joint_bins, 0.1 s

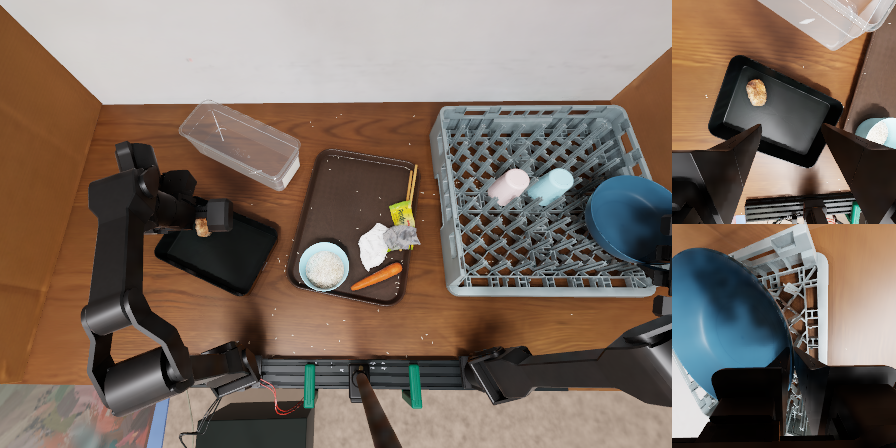R joints -64 104 88 -62 -16 35, 211 -573 156, 33 -5 -94, -94 12 -33, 2. L joints 21 91 75 -65 8 19, 303 340 161, 20 -7 -98, 1 -100 7, 69. Camera 63 38 798, 35 2 -94, 0 -100 -2

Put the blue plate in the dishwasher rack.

128 128 125 131 128 128 0 128 128 128 128 128 128 205
